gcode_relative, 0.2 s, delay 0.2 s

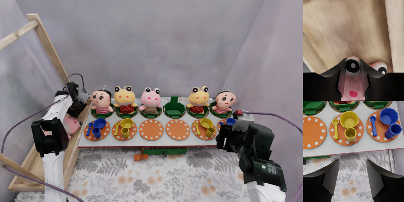R 264 -354 256, 86 -7 -51, -8 -100 0, 54. L 541 434 56, 37 20 -91, -31 -89 -33, 27. Camera -68 -24 810, 70 -3 -71, -1 -100 3

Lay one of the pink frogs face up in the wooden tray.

T1 G91 G1 X0.0 Y0.0 Z0.0 A0.0 B0.0 C0.0 S53.7
T2 G91 G1 X0.0 Y0.0 Z0.0 A0.0 B0.0 C0.0 S0.0
